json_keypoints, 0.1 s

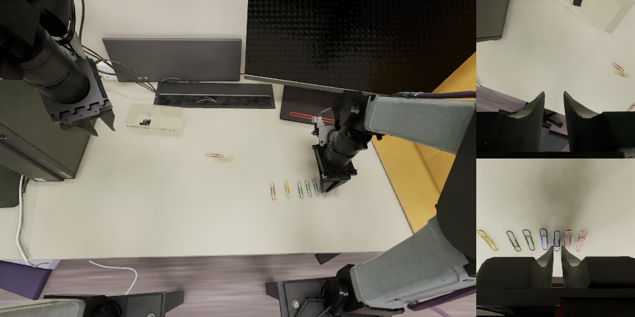R 251 -276 18, -3 0 -100, 0 -100 0, 11. L 321 215 213, 36 15 -92, 38 -93 -1, 27. Camera 57 -5 544, 48 -8 -87, -7 -100 5
{"right": {"points": [254.2, -275.8, 137.6, 251.0, -260.8, 17.6, 251.1, -291.5, 17.7]}, "left": {"points": [277.8, 196.4, 323.5, 330.0, 193.1, 212.9, 312.2, 236.9, 213.3]}}

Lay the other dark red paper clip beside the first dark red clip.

{"right": {"points": [263.3, -274.0, 176.0, 260.5, -247.1, 56.6, 264.2, -295.3, 55.4]}, "left": {"points": [277.9, 196.5, 323.4, 330.1, 193.5, 212.9, 312.6, 236.5, 213.2]}}
